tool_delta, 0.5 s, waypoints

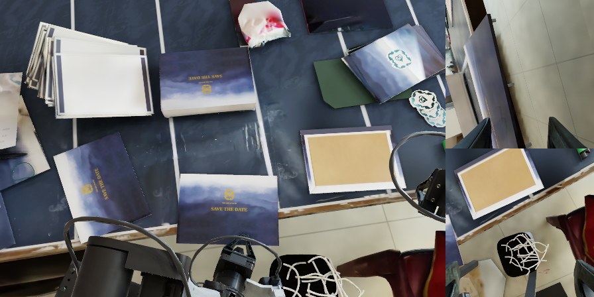R 350 639 193, -1 89 45, 93 17 -31, 85. L 49 913 175, 27 49 83, -19 87 -45, 43. Camera 915, 1 92 40, 100 -1 0

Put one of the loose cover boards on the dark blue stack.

R510450554535490511489 L510481522497505499481
